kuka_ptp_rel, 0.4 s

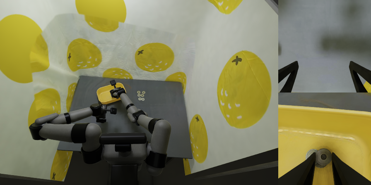R joints -23 -27 -17 -51 -2 45 1, 596 138 31, 53 34 -77, 46 -88 -7, 29. L joints -53 74 -73 -141 -6 59 -57, 308 192 128, 1 2 -100, -100 -3 -1, 89. Camera -167 -44 1167, 55 -4 -83, -3 -100 2

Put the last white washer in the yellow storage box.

R: PTP_REL {A1 -0.01, A2 -0.04, A3 0.14, A4 0.09, A5 -0.09, A6 -0.25, A7 -0.07}
R: GRIP(43.7)
L: GRIP(49.1)
